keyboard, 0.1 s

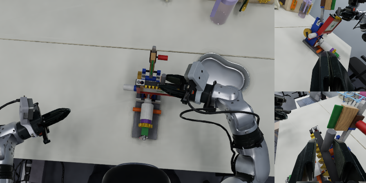R 68 730 247, -91 24 35, 40 20 89, 24. L -190 784 181, 91 2 42, 37 -51 -78, 0. Camera 925, 0 96 29, 100 0 0

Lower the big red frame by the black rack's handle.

R> a1 f2 s9 i3 l2 x6
